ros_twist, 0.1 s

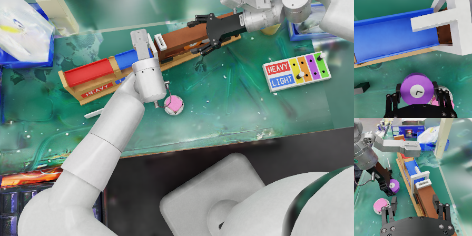R 500 -124 196, 39 82 -42, 90 -43 0, 70. L 480 36 58, 24 -6 -97, -28 -96 -1, 61. Camera 192 124 948, 19 -12 -97, -53 -85 0

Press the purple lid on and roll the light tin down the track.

right_twist: {linear: {x: 0.000, y: 0.000, z: 0.000}, angular: {x: 0.00, y: 0.00, z: 0.00}}
right_gripper: {position: 0.071}
left_twist: {linear: {x: -0.135, y: -0.074, z: 0.025}, angular: {x: -0.02, y: 0.03, z: -0.36}}
left_gripper: {position: 0.050}
